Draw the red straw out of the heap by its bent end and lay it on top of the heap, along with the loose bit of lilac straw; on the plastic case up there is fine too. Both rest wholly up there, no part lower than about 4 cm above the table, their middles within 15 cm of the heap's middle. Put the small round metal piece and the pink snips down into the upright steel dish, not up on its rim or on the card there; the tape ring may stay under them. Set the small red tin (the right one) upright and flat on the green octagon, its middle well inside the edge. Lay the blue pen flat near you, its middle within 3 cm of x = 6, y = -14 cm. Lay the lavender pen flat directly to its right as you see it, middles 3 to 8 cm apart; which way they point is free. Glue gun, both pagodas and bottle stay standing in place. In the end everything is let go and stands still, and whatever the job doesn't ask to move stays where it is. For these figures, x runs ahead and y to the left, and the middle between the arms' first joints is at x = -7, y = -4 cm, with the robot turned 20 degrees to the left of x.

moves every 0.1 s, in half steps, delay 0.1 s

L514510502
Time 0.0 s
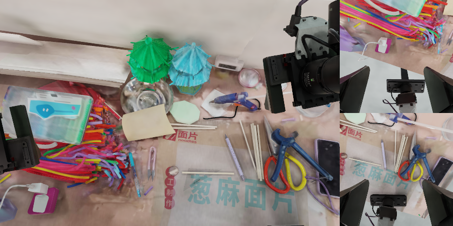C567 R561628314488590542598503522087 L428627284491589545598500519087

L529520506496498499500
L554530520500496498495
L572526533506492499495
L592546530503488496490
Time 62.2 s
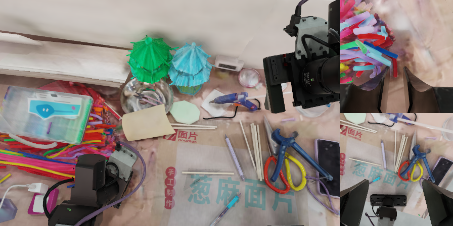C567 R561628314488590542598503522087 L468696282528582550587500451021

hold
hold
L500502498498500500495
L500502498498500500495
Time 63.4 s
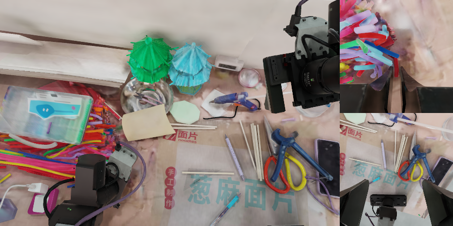C567 R561628314488590542598503522087 L468697282527583549587500451010

hold
L500498500500500500495
L502498500500500500495
L502498500500502500495
L500498502500502500495
hold
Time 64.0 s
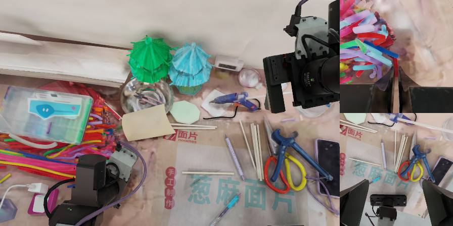C567 R561628314488590542598503522087 L468697282527583549587500451005

hold
L500494500500500500509
L502488500
L507488495
L510488489
L514490486
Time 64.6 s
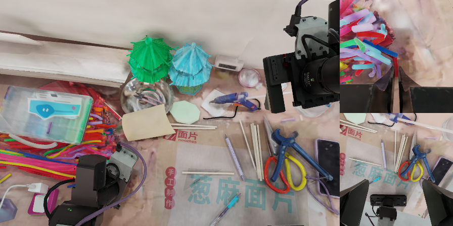C567 R561628314488590542598503522087 L469696281527583549587500451005

L515492484
L512496488
L505498491
L503500492
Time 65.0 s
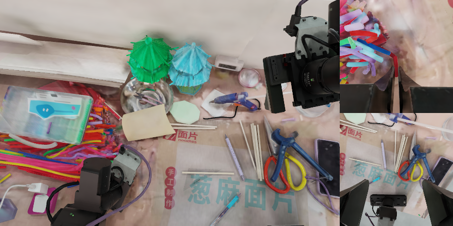C567 R561628314488590542598503522087 L471695280527583549587501450005

L501500494
L501502494
L501502494
L501502494
L501502494
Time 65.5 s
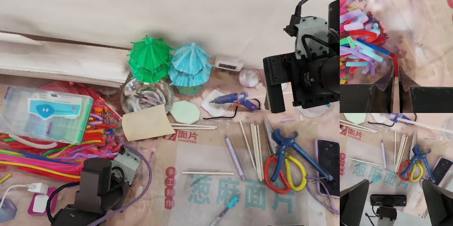C567 R561628314488590542598503522087 L471695280527583550587501451005

L501502496
hold
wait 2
L501506494
L504510488
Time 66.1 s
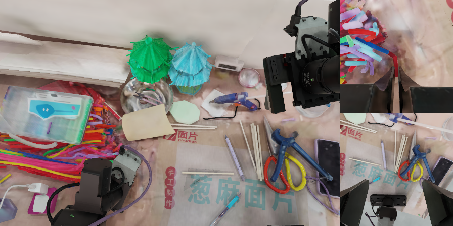C567 R561628314488590542598503522087 L471695279527583549587501451005

L509510479
L514506476
L521504467
L522502459
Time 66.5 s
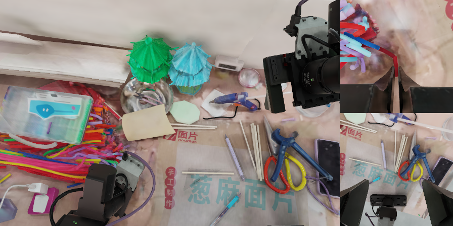C567 R561628314488590542598503522087 L474696275529583549586500449005

L524502451
L520502448500494502500
L514504462498492502490
L506506477498490502495
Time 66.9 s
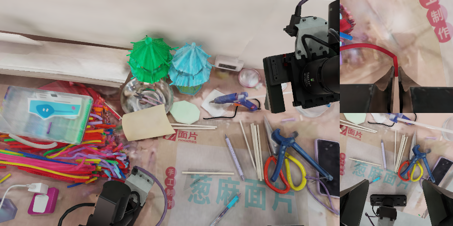C567 R561628314488590542598503522087 L480696266531582549585500447005

L504488488498490502500
L509468491500492500500
L527382524518494491500
L543300561535494481496
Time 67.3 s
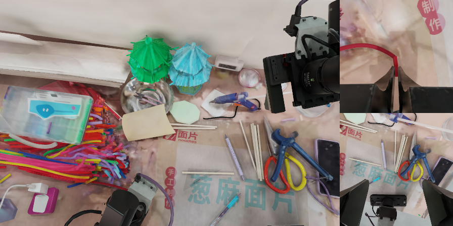C567 R561628314488590542598503522087 L481693263530583547586499448005

L513286561533484485496
L469324532515476494496
L413410541499470506496
L380460573496466512496
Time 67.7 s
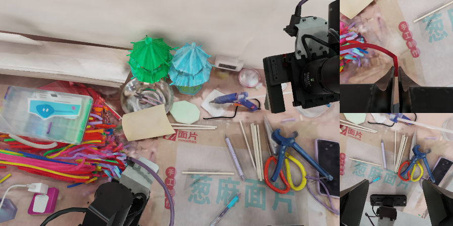C567 R561628314488590542598503522087 L482661274532570564590499457005

L374472608504470511496
L392464627511484510496
L403440645519490507496
L405422661530492505496
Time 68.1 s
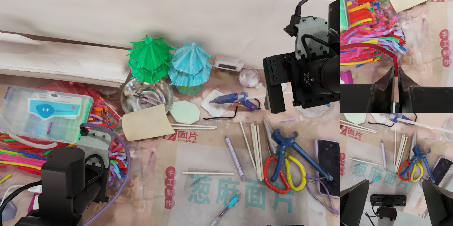C567 R561628314488590542598503522087 L459662288511576564598502481005

L402420667532490505496
L400430667530488505496
L406480652516488502496
L412524636506488499496
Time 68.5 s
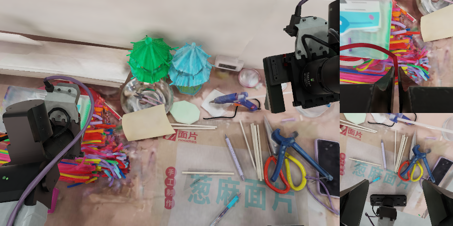C567 R561628314488590542598503522087 L444656311503572569600503493005

L435568597496492497496
L451588567490496497496
L473564546
L480540539508502499496
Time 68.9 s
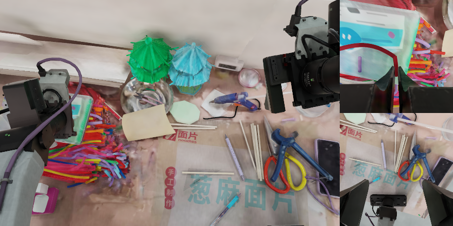C567 R561628314488590542598503522087 L436671319501580560600500498005

L485516532512502500496
L486508528512502500496
L488502526510504502496
L488504524508504501496
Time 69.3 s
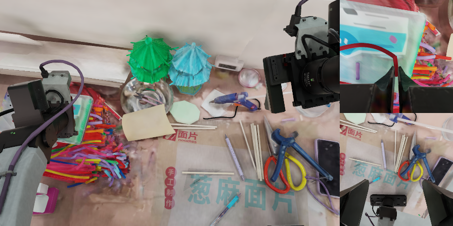C567 R561628314488590542598503522087 L436672320501578562600500498005

L489504521508504501496
L489504521506502499496
L489504517506504501514
L494504511504504501514
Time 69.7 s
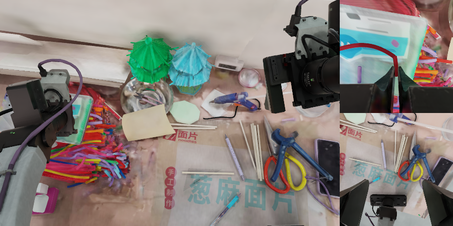C567 R561628314488590542598503522087 L435673322501577564600500499006

L499502508502504500511
L502504502
L502504498
L501504496
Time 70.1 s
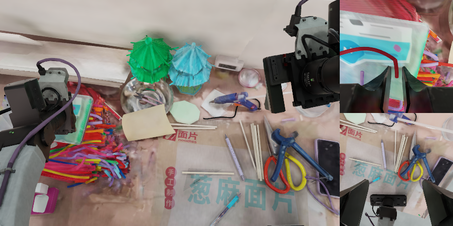C567 R561628314488590542598503522087 L435672323502576566600500497017

L501504496
L501504496
L501504496
L501504496
L501504496
L500504498
L500504498
L500504498
L501504496
L501504496
L501504496
L501502496
L501504496
R496516499498500500500 L501488492
R492534499496498497500 L500472488
R481552515501498496486 L501450482
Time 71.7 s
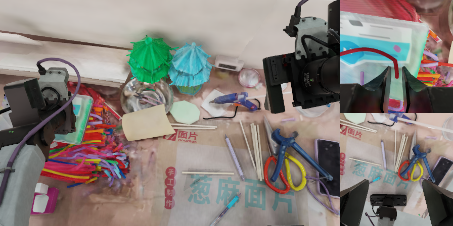C567 R561631314488591539597503522087 L435672323502577564600500497017

R472554536509496495486 L499426482
R466578535507498495480 L498416490508498503500
R464606527499500494488 L497416493512500504500
R464634511489500492481 L497428495514500504500
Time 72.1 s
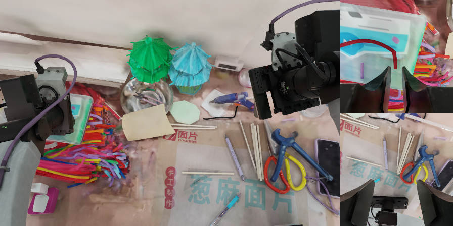C567 R555646314488594532596503527063 L435669320503580559600498497017

R465642507485500492488 L496436499516500504500
R467648503481500491482 L495440503517500505500
R468658499475502490488 L495440507517500505500
R476656482466502487486 L495438509519500505500
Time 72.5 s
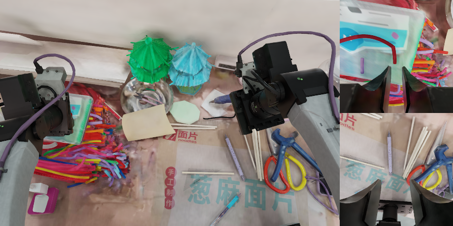C567 R550670311491598517595503530040 L435669319504582558600498497017

R485646463460502484493 L494438511519500505500
R492602471472502488493 L496444512519500505500
R497568477481502491500 L498460510514500504500
R499534492493504493500 L499484508508500503500
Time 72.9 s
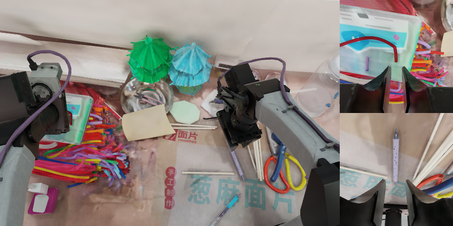C567 R547689306496600499595504530030 L435661319502577564600500498017

R501518496497502495500 L499498508
R503514492495502495500 L499502508
R506514489495502495500 L499502506
R506514489495502495500 L499502506
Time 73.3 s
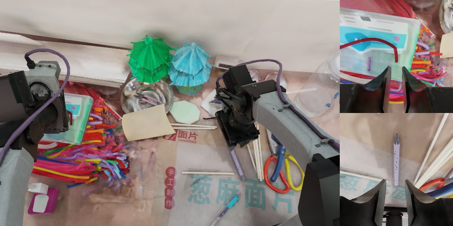C567 R547690307496600500595503529030 L435660320502576565600500497017

R506514487493502495500 L500504502
R504512488495502495500 L500506500
R503508492497500495500 L500506500
R501502494 L500508498
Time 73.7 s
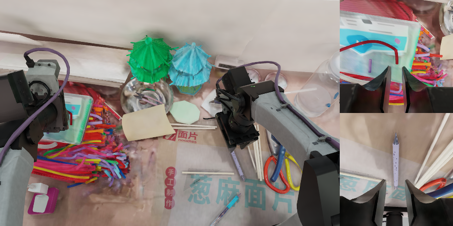C567 R547691306498600498596502529030 L434660320501575566600500497017

L500508498
L501508496
L501508496
L501508496
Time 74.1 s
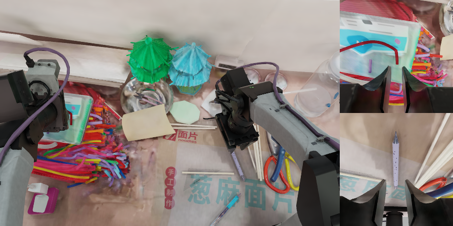C567 R547691306499600498596502529030 L434660320501576566600500497017

R503516492 L499508496
R504534488498502500500 L498506498
R504544488 L498504498
R503544496
R499538506
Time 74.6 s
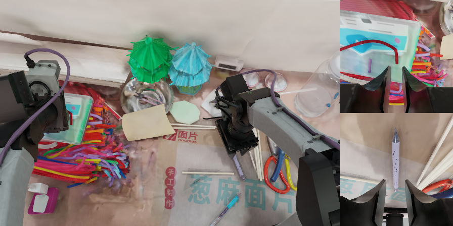C567 R549697302500600495596502528030 L435661320501576565600500497017

R498532512506502501500
R498522514506500501500
R498516514
R498512510
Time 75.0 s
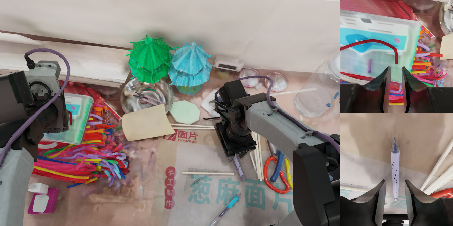C567 R548701303500600496596501528030 L435661320501576565600500497017

R499510508
R499508506
R499508504
R499508504
R499508504
R499510504502500500470
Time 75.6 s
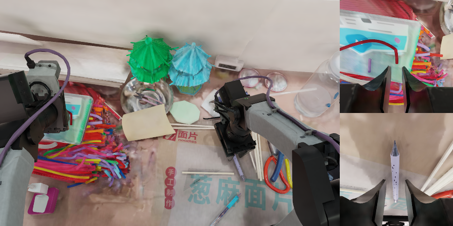C567 R548701303500600496596501528030 L435661320501576565600500497017

R500510502502500500470
R498510502500500502486
R496510499499500504493
R496510499499500504493
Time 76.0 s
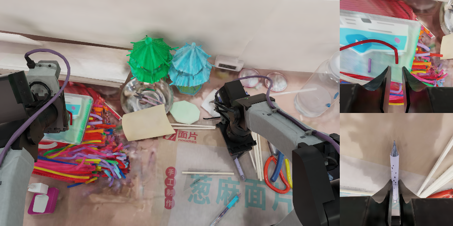C567 R549701303501600497596500528009 L435661320501576565600500497017

R496510501499500504493
R496510499
R496510499
R496510499
R496510499
R496510499
R496510499
R496510501
R496510499
R496510499
R495484505502500502493
R495458509506500503493
R493408509516508504493
R491358509525518508493
R490362472525546508493
R494392430519572507493
R502452383501592506493
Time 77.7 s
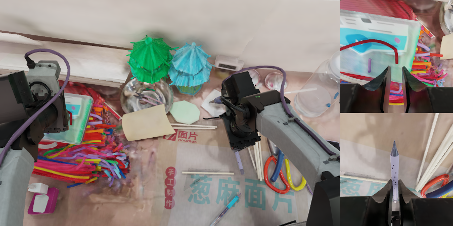C567 R547685304497599513599502513009 L435661320501576565600500497017

R507494359489602506493
R510514354483606504493
R510520356482606499493
R514532354475602492493
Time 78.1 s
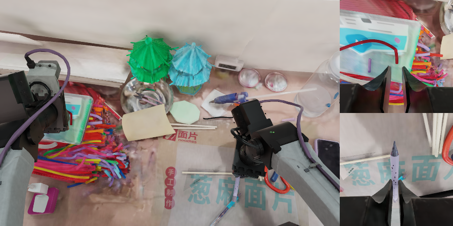C567 R548689282499600507594503466009 L435661320501576565600500497017

R521542351468598485493
R518546394474572486493
R514542435483546489493
R506530477495526495493
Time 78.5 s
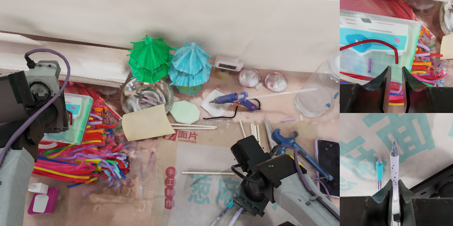C567 R550698263506599491575490435009 L435661320501576565600500497017

R501524496502514498493
R497512506504508501493
R497502508506504501493
R497498508
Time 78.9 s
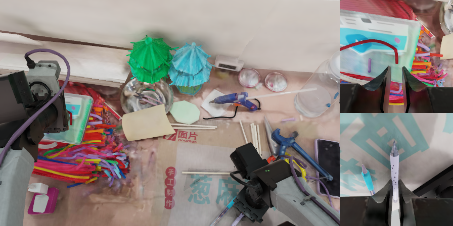C567 R551701261506599490572488431009 L435661320501576565600500497017

R497498508
R497498508
R497498508
R497498508504504501514
R497498508504504501514
R497498508504504501512
R494498511506502503500
